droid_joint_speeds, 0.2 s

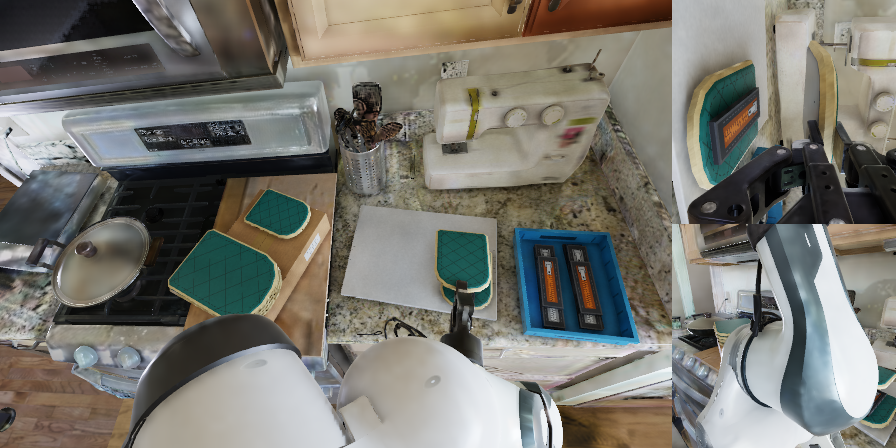R joints -47 18 -8 -149 131 108 -75, 437 -335 123, 97 -13 -19, 18 -6 98, 14. Camera 142 -205 847, 53 16 -83, 7 -99 -15

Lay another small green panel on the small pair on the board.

[-0.01, 0.11, -0.01, 0.06, 0.04, -0.02, -0.04, 1.00]
